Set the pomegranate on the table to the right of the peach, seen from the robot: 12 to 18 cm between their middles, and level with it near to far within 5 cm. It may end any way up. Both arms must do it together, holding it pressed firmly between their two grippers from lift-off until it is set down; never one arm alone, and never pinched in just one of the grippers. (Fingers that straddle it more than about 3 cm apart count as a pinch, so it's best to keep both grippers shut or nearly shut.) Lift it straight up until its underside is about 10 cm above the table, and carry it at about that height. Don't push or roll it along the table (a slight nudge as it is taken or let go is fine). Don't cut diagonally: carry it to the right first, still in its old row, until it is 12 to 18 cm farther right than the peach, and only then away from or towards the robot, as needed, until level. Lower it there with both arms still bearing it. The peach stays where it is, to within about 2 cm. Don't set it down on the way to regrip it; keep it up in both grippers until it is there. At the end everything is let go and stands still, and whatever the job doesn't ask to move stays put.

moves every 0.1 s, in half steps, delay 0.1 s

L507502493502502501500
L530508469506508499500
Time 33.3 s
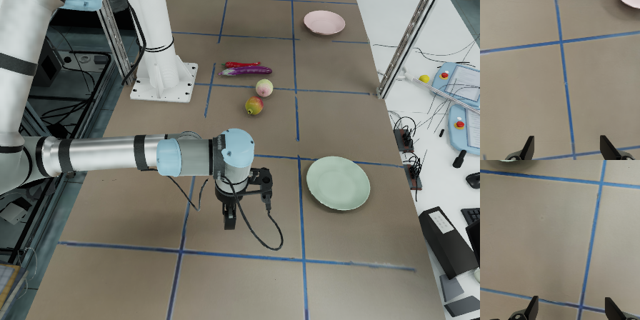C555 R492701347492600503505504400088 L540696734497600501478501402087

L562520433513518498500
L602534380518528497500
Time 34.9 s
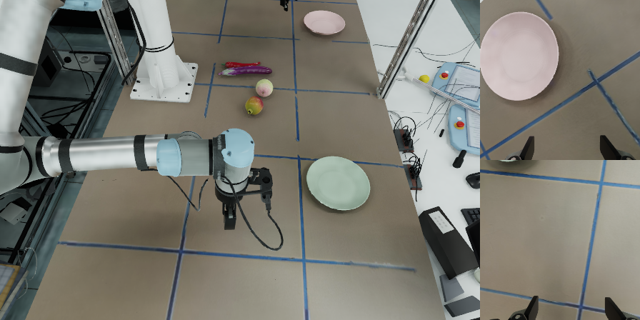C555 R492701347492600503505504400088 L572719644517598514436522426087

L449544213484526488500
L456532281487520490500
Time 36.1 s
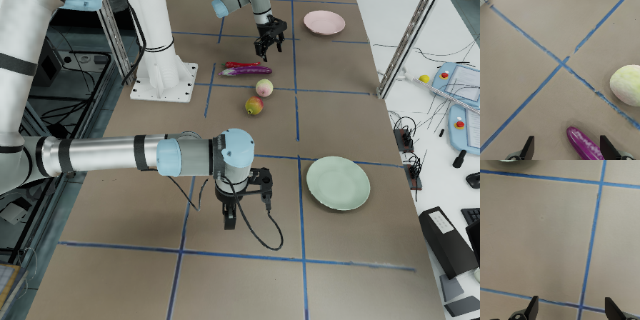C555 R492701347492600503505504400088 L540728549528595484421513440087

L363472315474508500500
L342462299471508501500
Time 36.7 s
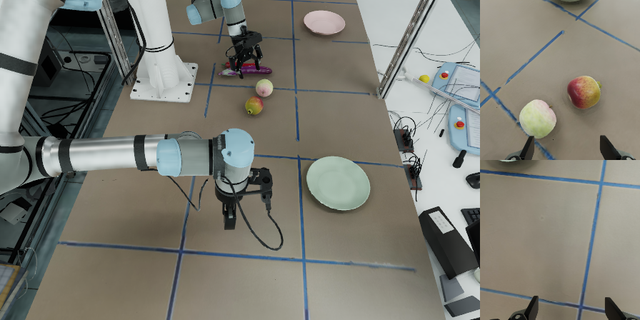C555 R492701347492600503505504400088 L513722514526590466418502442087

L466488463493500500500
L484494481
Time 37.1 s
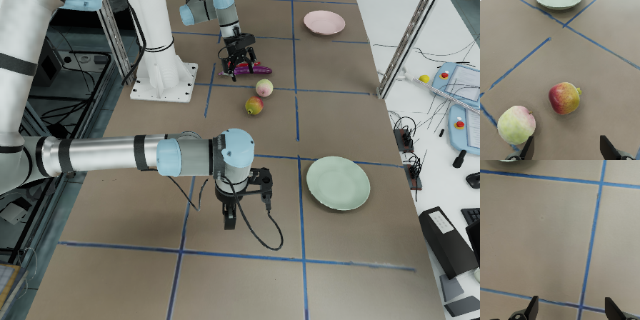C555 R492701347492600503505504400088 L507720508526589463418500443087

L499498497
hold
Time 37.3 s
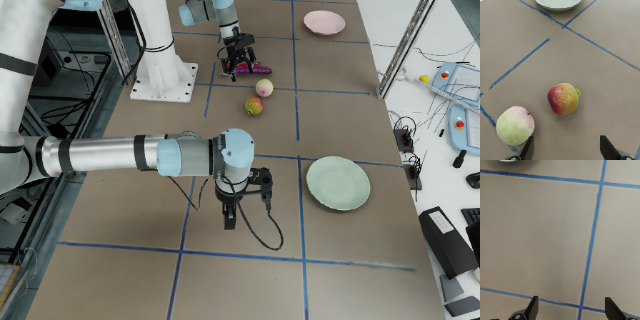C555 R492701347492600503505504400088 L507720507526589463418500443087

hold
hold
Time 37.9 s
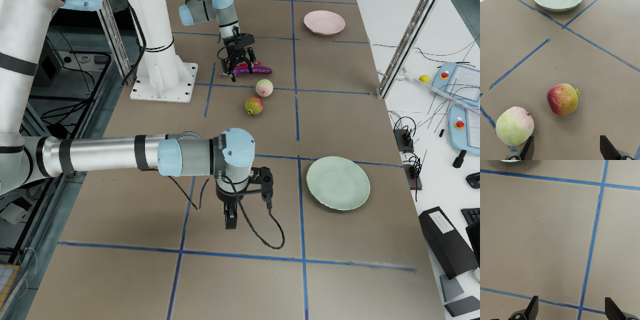C555 R493702348493600504508504400088 L507720507526589463418500443087

R659548658523396481500
R684558716532370475500
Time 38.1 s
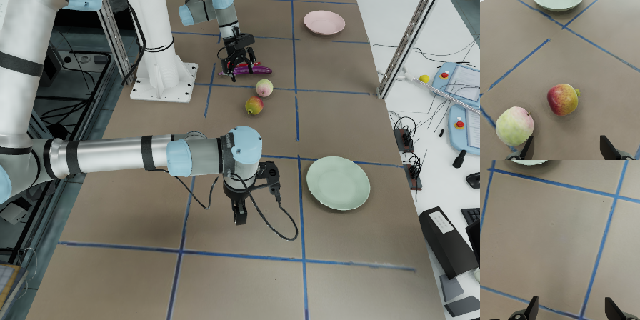C555 R500704353495600506521507402088 L507720507526589463418500443087

R647548684527394479500
R646552728532378475500
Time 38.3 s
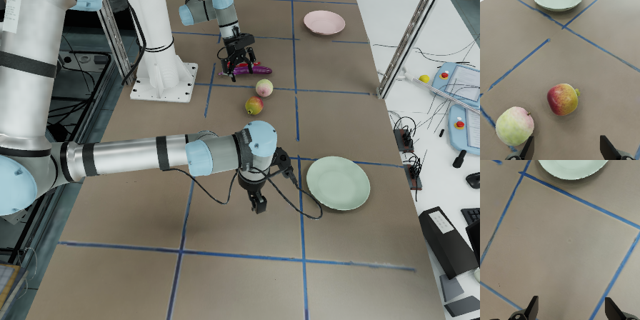C555 R511707364497599511545511411088 L507720507526589463418500443087

R601538675525410482500
R605544726531390477500
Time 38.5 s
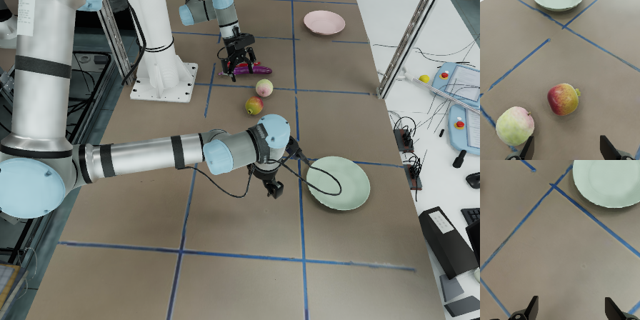C555 R519710376499599516565513425088 L507720507526589463418500443087

R599548782538372472500
R577540737532394478500
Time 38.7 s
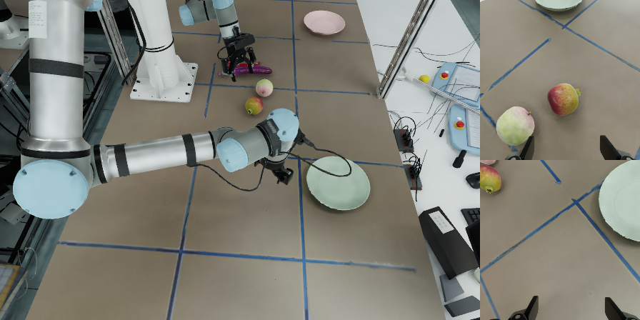C555 R526712389499598522580514441088 L507720507526589463418500443087

R565540784538378472500
R541528713530410478500
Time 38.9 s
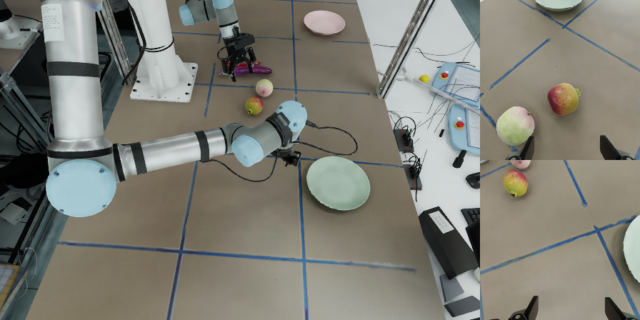C555 R531715405498596529593513464088 L507720507526589463418500443087

R527528754537396474500
R509524783544388471500
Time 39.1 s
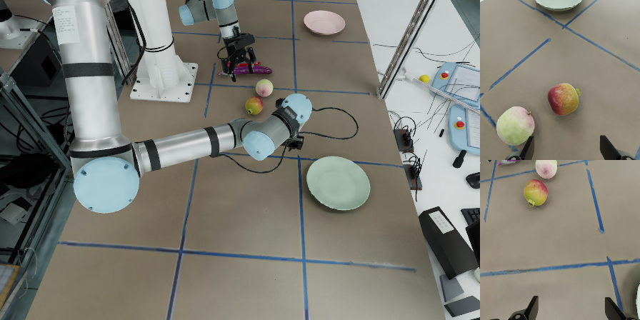C555 R534717419496594535599510486088 L507720507526589463418500443087

R501518731535408477500
R486514748539404475500
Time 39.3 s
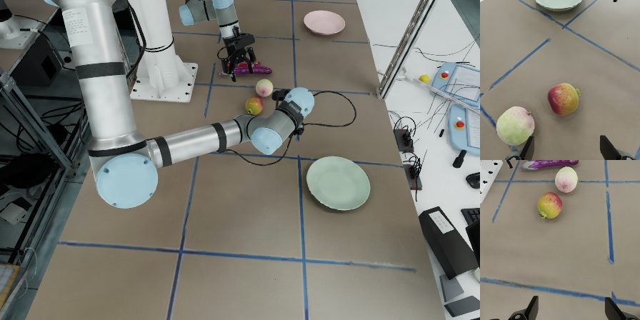C555 R535718435493591541600504508088 L507720507526589463418500443087

R473508735539410475500
R467506719538418476500
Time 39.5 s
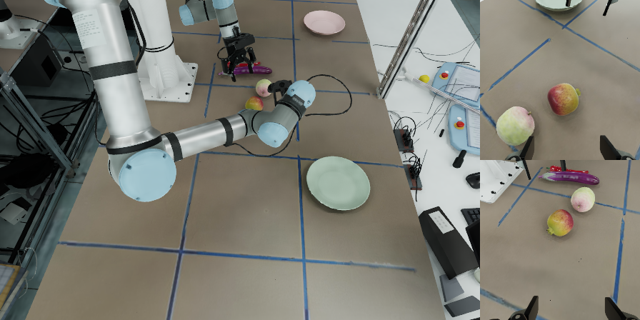C555 R535719449489588546596498528088 L507720507526589463418500443087

R467502677533434480500
R475500621522454488500
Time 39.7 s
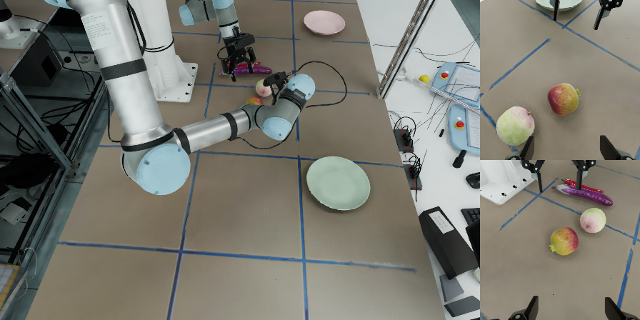C555 R533720463485585550589490544088 L507720507526589463418500443087

R484500572514472492500
R490500539507486497500
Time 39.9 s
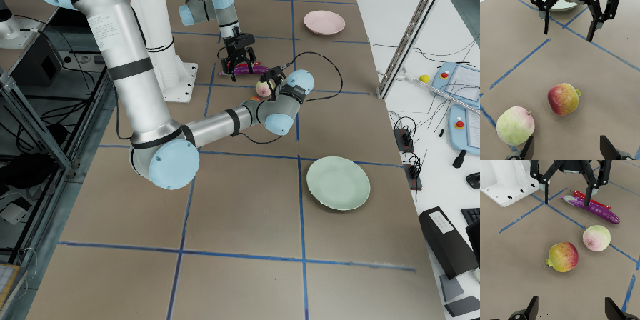C555 R531720471481583553584485553088 L507720507526589463418500443087

R496500518504492498500
R496500510
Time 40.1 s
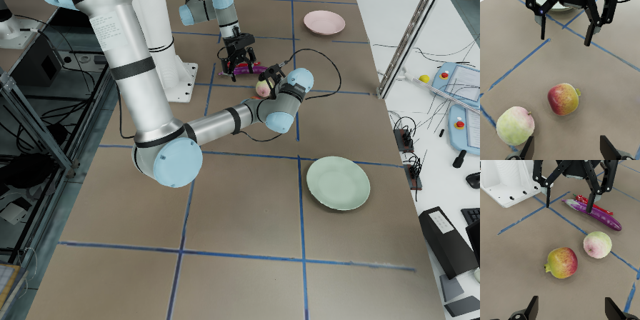C555 R531720474480582554581483555088 L507720507526589463418500443087

R498500503
hold
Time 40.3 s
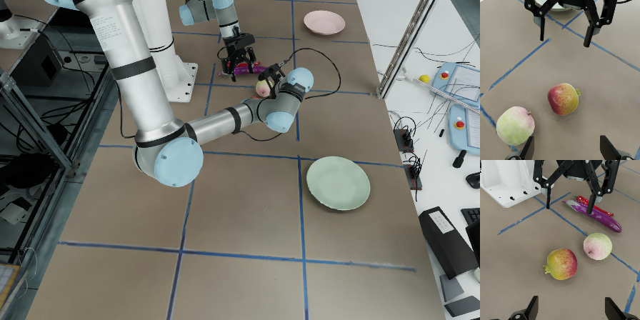C555 R531720474480582554581482556088 L507720507526589463418500443087

hold
hold
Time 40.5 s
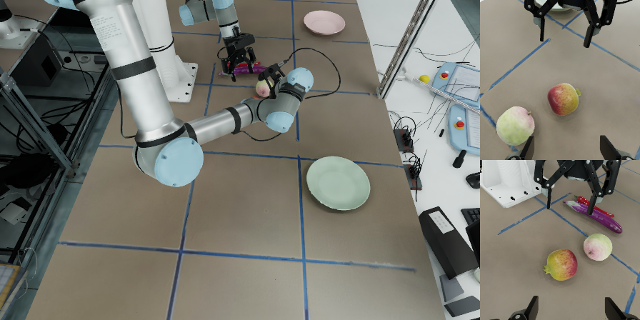C555 R531720475480582554580482557088 L507720507526589463418500443087

hold
R499512502499502502460 L501512498500500500460
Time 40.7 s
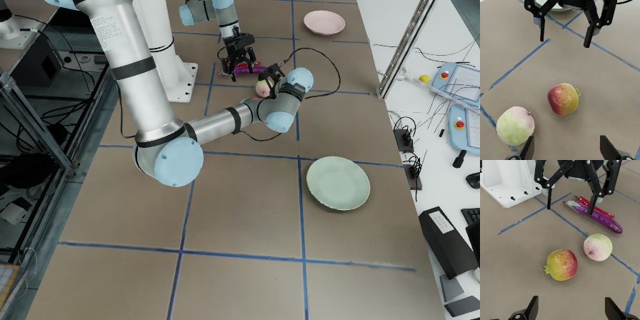C555 R530720475480582554580482557088 L507720507526589463418500443087

R498524503499502502460 L502524497500500500460
R497536505500502500460 L503536495500500500460
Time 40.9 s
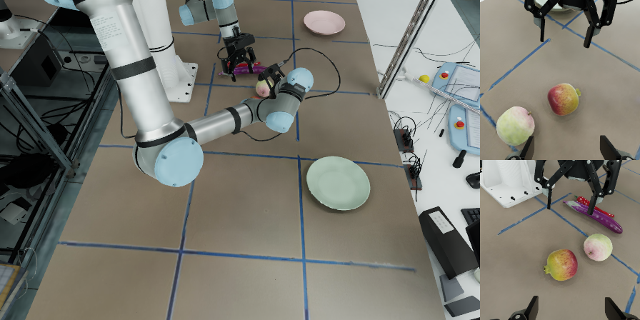C555 R530720475480582554580482557088 L507720507526589463418500443087

R499542506 L503544495
R497540505500500500460 L503542495502500501460
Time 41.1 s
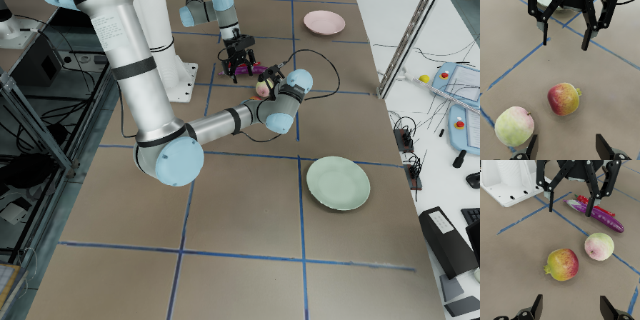C555 R530722475480582554581483556071 L507722507526589463418500443071

R497542505500500500460 L504542493500500500460
R496544507500500500463 L504544493500500500461
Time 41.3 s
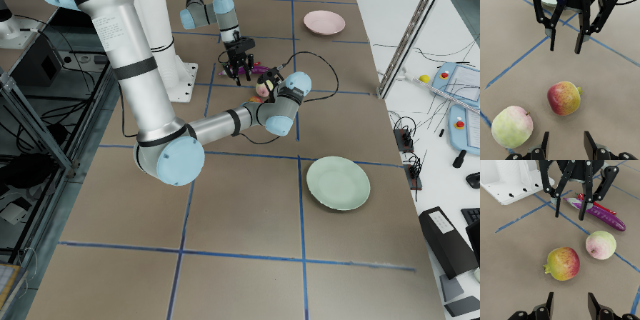C555 R530725475480581554581482556048 L507725507526589463418500443049

R496546507500500500465 L504546490500500500465
R496544507500500500470 L504546493500500500469
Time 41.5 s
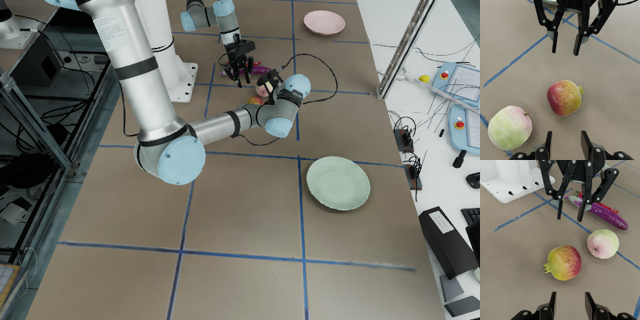C555 R530727476480581554581483556036 L508727506526589463418500443036

R496544507500500500482 L505544491500500500481
R495542509500500500495 L505544491500500500494
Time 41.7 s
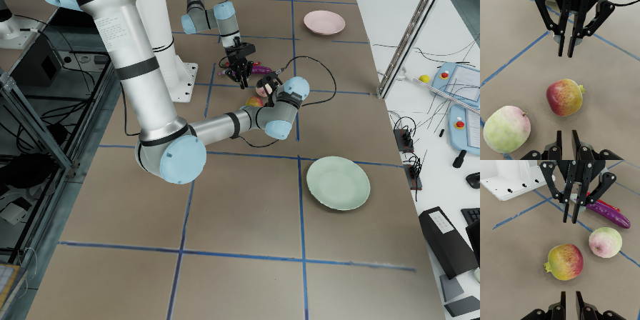C555 R529730476480581554581482557015 L508730506526589463418500443014

R496540510 L505540491
R496536510 L505538491
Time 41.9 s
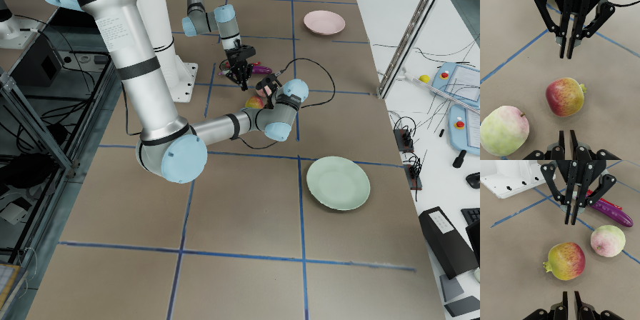C555 R529732477479581554581483557012 L508732506526589463418500443011

R496534510 L504534490
R495530509 L504530490
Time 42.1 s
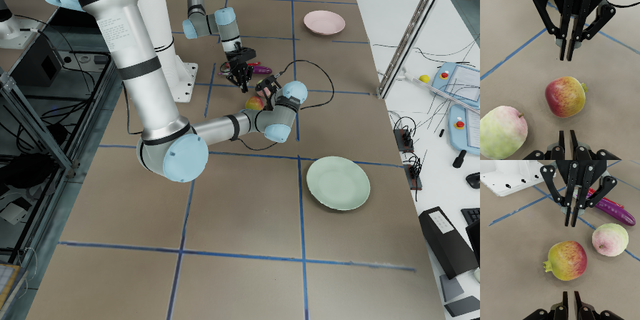C555 R529735477479581554581483557012 L509735505526589463418500443011

R496528507 L504528490
R496526507 L505526491
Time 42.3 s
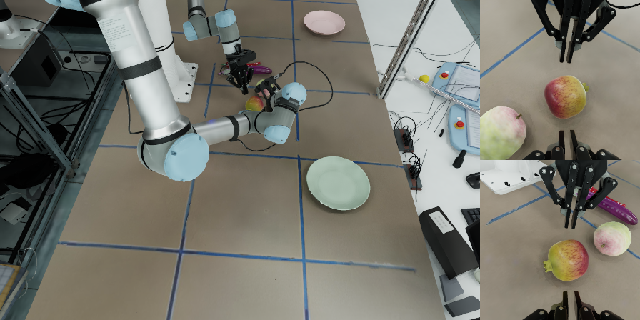C555 R528736478479581554581483557012 L509737505526589463418500443011

R497520505 L504520493
R496518507 L504518493
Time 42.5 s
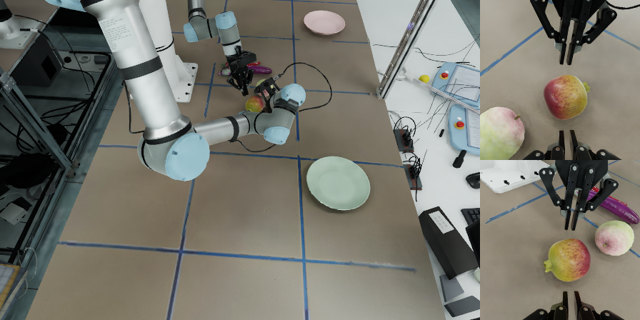C555 R528738478479581554581483557012 L509738504526589463418500443011

R496516507 L504516493
R496516507 L505516491
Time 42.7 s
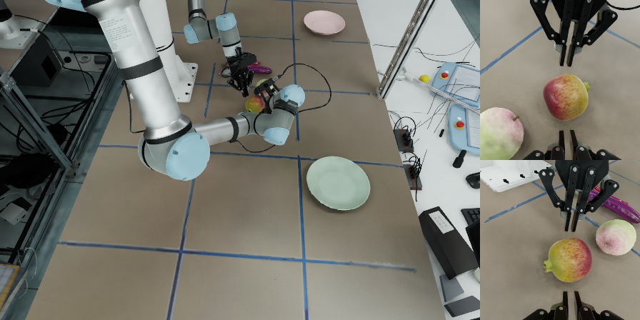C555 R528739478479581554581483557012 L510739504526589463418500443011

R498514508 L505514491
R499512506 L505512491
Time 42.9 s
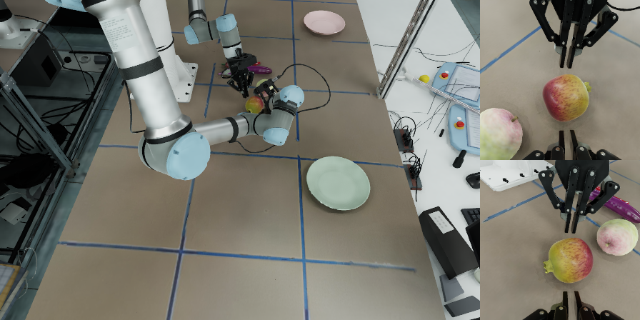C555 R527740479479581554581483557012 L510740504526589463418500443011

R499510506 L504510493
R497508505 L504508493
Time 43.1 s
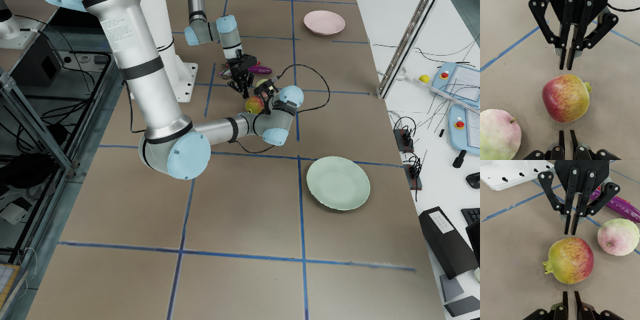C555 R527741479479581554580483557012 L510741503526589463418500443011

R497506505 L506506494
R497506505 L506506494
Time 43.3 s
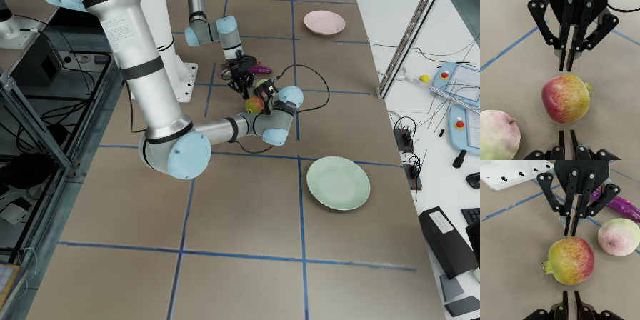C555 R527741480479581554580483557012 L510742503526589463418500443011

R497506505 L506504494
R499506506 L507504493
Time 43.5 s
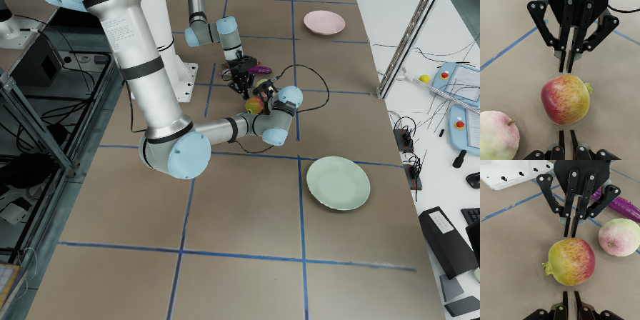C555 R527742480479581554580483557012 L510742502526589463418500443011

R499504506 L507504493
R499504506 L507502493
